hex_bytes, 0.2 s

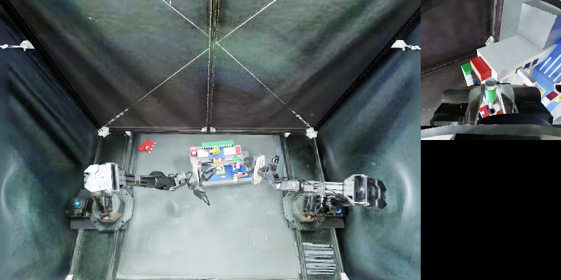R 181 1049 407, -59 43 69, 4 86 -51, 15. L 59 1042 363, 93 9 35, -3 -95 32, 13. Camera 1219, 3 90 43, 100 -3 0

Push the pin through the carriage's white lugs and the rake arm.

800800800800800800FFF7FE802803800800800FFF
